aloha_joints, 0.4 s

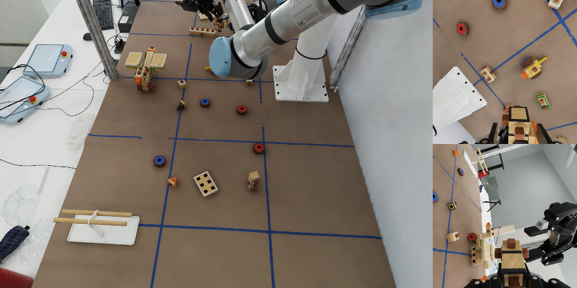R joints 5 -71 97 4 32 -63, 404 -110 267, 88 46 -9, 19 -17 97, 32. L joints -42 -161 -77 -60 -143 -106, 437 -72 302, -42 -13 -90, 74 -62 -25, 57. Camera 385 1124 1007, 2 -57 -82, -100 -4 0
[-0.726, -2.815, -1.346, -1.051, -2.497, -1.842, 0.65, 0.093, -1.238, 1.691, 0.073, 0.562, -1.104, 0.36]

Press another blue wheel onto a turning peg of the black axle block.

[-0.687, -2.782, -1.342, -1.132, -2.477, -1.898, 0.65, 0.094, -1.238, 1.692, 0.073, 0.563, -1.104, 0.00]
